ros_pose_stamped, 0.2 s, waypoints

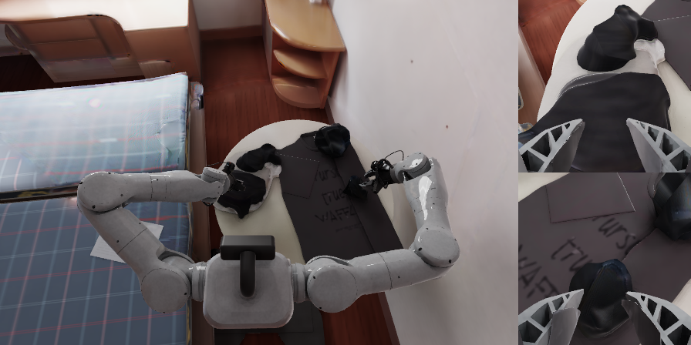R 423 -456 141, 25 44 -86, 87 -49 0, 43. L 415 85 150, 47 -19 -87, -37 -93 0, 43. Camera -84 -33 1200, 46 1 -89, 1 -100 -1
right_pose: {position: {x: 0.4229, y: -0.4564, z: 0.1407}, orientation: {x: -0.834, y: -0.487, z: -0.225, w: 0.130}}
right_gripper: {position: 0.0427}
left_pose: {position: {x: 0.4151, y: 0.0854, z: 0.1497}, orientation: {x: 0.948, y: -0.182, z: 0.255, w: 0.049}}
left_gripper: {position: 0.0426}

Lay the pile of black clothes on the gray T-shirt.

right_gripper: {position: 0.0437}
left_pose: {position: {x: 0.4187, y: 0.0835, z: 0.1392}, orientation: {x: 0.949, y: -0.183, z: 0.253, w: 0.049}}
left_gripper: {position: 0.0435}
